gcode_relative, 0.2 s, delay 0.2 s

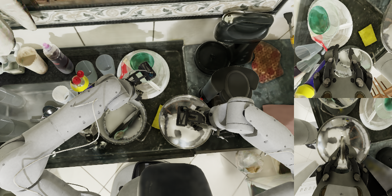R 345 -105 218, 5 49 -87, 100 -9 0, 13. L 462 101 198, 30 -29 -91, -77 -64 -6, 27. Camera 221 54 1073, 23 1 -97, 5 -100 0

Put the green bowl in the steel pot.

T1 G91 G1 X0.0 Y0.0 Z0.0 A0.0 B0.0 C0.0 S0.0
T2 G91 G1 X40.6 Y-9.5 Z-17.0 A3.3 B1.8 C-3.8 S22.7
